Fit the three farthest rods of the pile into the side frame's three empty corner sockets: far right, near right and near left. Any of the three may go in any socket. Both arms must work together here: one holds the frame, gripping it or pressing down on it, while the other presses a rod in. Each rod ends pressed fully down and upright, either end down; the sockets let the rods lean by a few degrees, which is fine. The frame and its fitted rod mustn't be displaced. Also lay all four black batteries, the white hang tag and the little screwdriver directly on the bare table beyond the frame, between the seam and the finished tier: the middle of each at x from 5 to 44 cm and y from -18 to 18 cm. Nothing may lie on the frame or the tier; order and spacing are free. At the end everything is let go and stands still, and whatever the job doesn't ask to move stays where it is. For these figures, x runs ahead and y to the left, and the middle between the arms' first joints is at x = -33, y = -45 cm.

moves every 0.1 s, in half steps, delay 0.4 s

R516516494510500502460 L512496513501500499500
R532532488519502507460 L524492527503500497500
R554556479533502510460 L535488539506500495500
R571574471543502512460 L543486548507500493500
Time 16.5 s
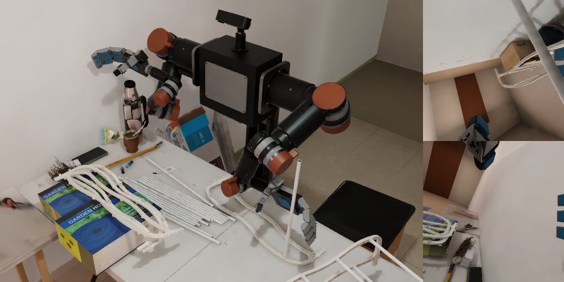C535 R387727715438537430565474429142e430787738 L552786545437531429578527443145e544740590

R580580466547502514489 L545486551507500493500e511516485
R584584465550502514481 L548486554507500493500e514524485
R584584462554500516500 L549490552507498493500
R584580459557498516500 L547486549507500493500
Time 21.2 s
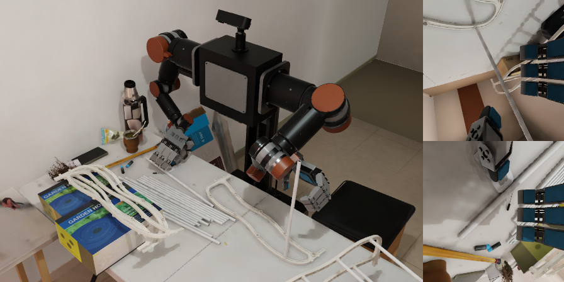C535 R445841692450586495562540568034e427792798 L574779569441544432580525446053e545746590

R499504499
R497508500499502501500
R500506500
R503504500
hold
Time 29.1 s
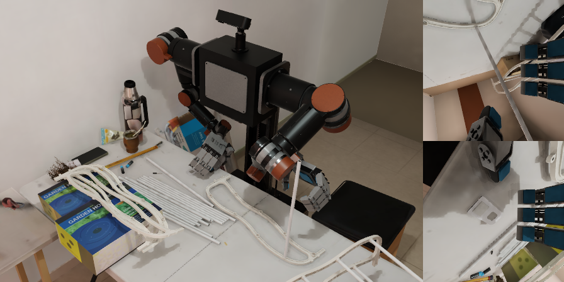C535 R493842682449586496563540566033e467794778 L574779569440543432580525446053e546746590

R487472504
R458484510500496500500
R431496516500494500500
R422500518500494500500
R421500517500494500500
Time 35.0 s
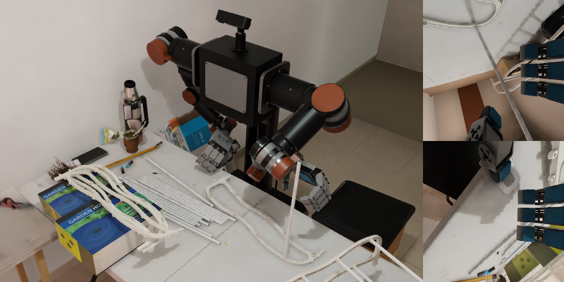C535 R501842691449586496563540566033e473792780 L574779569440543432580525446053e546746590

R497494497
R493488493
R489496488
R487504488
R492506494
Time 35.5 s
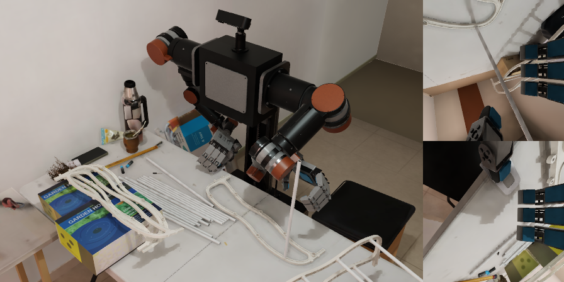C535 R501842691449586496563540567034e474791780 L574779569440543432580525446053e546746590

R499506499
R505502503
R509500508
R511500509
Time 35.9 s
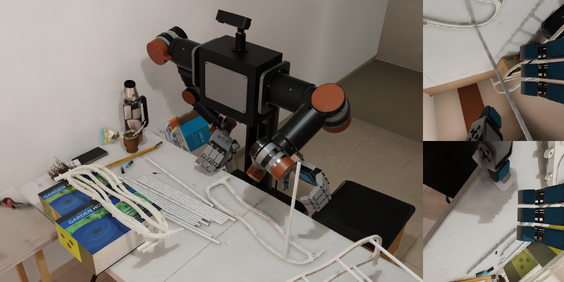C535 R499842689449586496563540567034e473792780 L574779569440543432580525446053e546746590

R511500509
R507500505
hold
hold
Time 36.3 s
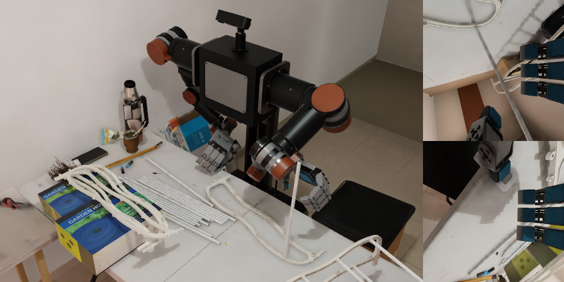C535 R501842690449586496563540566033e474791779 L574779569440543432580525446053e546746590

hold
R494484500
R487466498
R472460496499504499500
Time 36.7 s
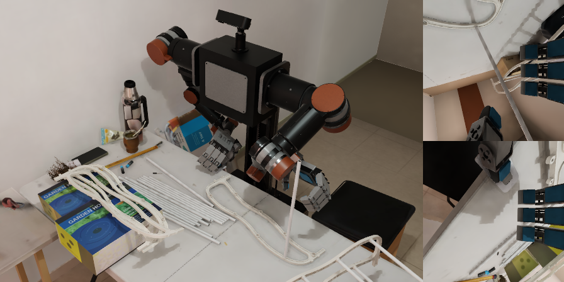C535 R501841690449586496563540567034e473792781 L574779569440543432580525446053e546746590

R458460495497506497500
R426470499492514491500
R398480503488524487500
R388484504490528485500
R382484503490530482500
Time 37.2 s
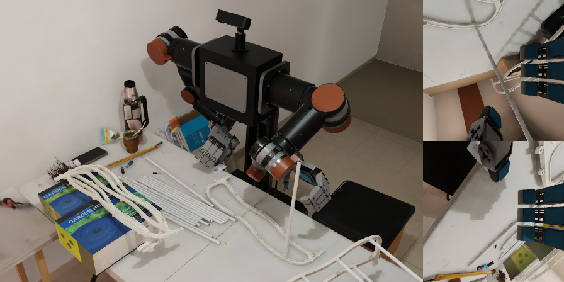C535 R496834690450587497565540565034e469793784 L574779569440543432580525446053e546746590

R381490499490534482500
R381498493492538483500
R383508489497544481500
R383516483498548480500
